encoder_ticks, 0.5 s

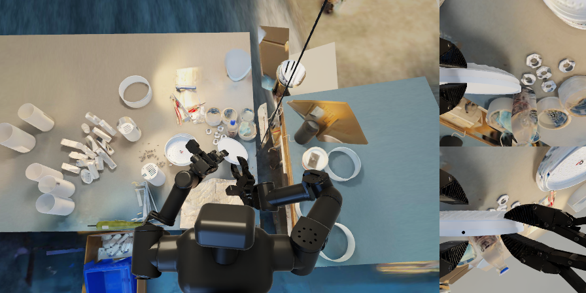R joints -58 -37 124 -105 -38 18 -70, 406 -72 89, 90 29 -32, 43 -49 76, 49. L joints -6 13 -26 -107 106 18 68, 424 -7 130, 39 -42 -82, 56 -60 57, 21. Camera 55 11 1434, 31 0 -95, -1 -100 0
1385,1626,3462,850,1619,2256,1255,49,1978,2192,1753,830,3252,2248,2826,21

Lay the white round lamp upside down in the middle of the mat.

1385,1633,3456,865,1617,2252,1264,0,1978,2192,1753,830,3252,2249,2825,0
